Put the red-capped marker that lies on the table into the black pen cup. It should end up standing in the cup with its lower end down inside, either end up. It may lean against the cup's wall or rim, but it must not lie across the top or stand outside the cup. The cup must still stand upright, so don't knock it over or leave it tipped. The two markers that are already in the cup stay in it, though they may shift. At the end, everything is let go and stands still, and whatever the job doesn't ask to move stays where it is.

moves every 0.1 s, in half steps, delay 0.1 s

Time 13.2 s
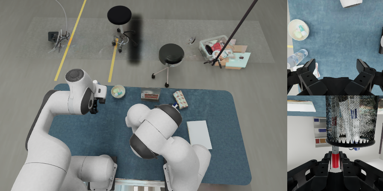C566 R553750329597500524476500597014e510639275 L432707325498600501498501400085e430622206

hold
hold
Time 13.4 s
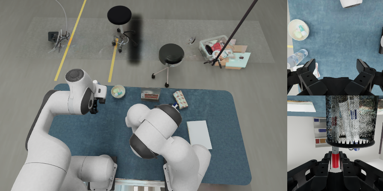C566 R553750329597500524476500597014e510639275 L432707325498600501498501400085e430622206

R500502498500502500527
R500502500500500500527
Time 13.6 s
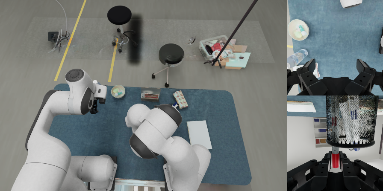C566 R553751329597500523477500597015e510639275 L432707325498600501498501400085e430622206

R500500500500500500527
R500500500500500500518
